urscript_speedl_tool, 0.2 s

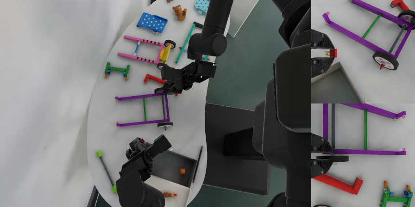R 46 897 291, -48 88 -4, -9 0 100, 12. L -64 867 43, -2 92 39, 60 32 -73, 17. Camera 963, 0 97 24, 100 0 0

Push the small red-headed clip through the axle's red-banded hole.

speedl(in_tool([0.000, 0.000, 0.000, 0.00, 0.00, 0.00]), a=5) # right
rq_move(255) # right
speedl(in_tool([0.072, 0.015, 0.008, 0.13, 0.34, -0.61]), a=5) # left
rq_move(255) # left
